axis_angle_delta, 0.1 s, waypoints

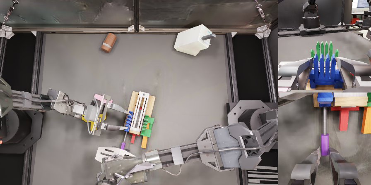R -102 58 26, 0 -2 -100, -26 -97 2, 15. L 17 35 90, -24 -96 -12, -97 24 -1, 44. Camera -3 0 769, 18 -2 -98, 0 -100 2

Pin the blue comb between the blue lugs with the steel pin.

right position: -2.2 1.0 0.0; rotation: -0.24 0.14 0.96 0.4; gripper: 2.0
left position: 0.0 0.0 0.0; rotation: 0.34 -0.11 -0.93 0.3; gripper: 0.0
